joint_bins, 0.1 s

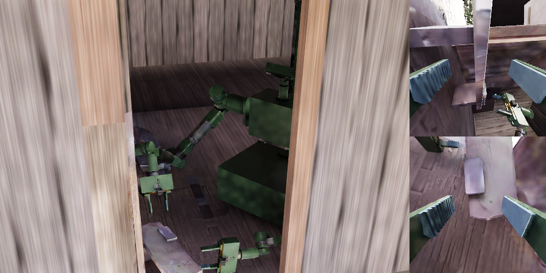R joints 144 -78 -97 -74 41 104 -53, 699 -240 220, 31 43 -85, 91 -40 12, 71. L joints -105 -86 143 -69 -52 -25 -51, 737 51 118, 83 -54 12, -12 3 99, 86. Torso joints 29. Base. Camera 2022 1123 1512, -69 -57 -44, -64 77 0

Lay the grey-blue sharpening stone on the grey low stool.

136 122 122 143 125 124 124 213 128 128 128 128 128 128 128 255 128 128 128 128
